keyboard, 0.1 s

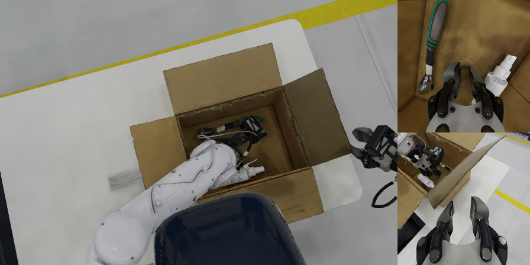R 383 1108 230, -73 47 50, 56 0 83, 33. L 109 1283 231, 33 90 29, 60 3 -80, 16. Camera 1309, 0 98 22, 100 0 0

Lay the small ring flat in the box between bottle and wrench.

L> f1 s1 x14
